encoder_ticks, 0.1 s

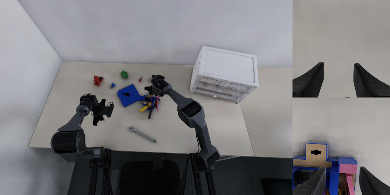R joints 29 129 -106 -7 64 50, 407 -33 77, 18 -3 -98, -20 -98 -1, 42. L joints 1 83 -43 -5 54 109, 226 299 105, 1 -7 -100, -98 18 -2, 37. Camera -93 13 992, 46 2 -89, 3 -100 -1
2379,3516,839,1967,2772,2621,42,2060,2996,1559,1989,2668,3285,37

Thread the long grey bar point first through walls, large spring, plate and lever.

2369,3526,826,1963,2784,2639,43,2060,2996,1559,1989,2668,3285,37
